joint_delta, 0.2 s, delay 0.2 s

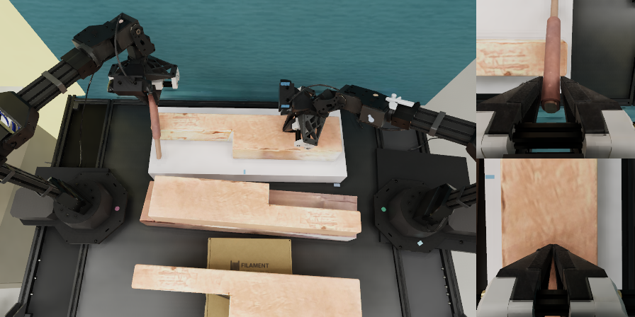R joints -29 -3 24 22 46 -46, 194 -88 154, 3 50 -87, 100 -2 2, 0. L joints 54 -3 8 -9 98 143, 228 255 224, -30 0 -95, -1 100 1, 18. Camera -182 29 915, 35 1 -94, 2 -100 0

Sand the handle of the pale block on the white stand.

R504516506495499504500 L505490510511489506482
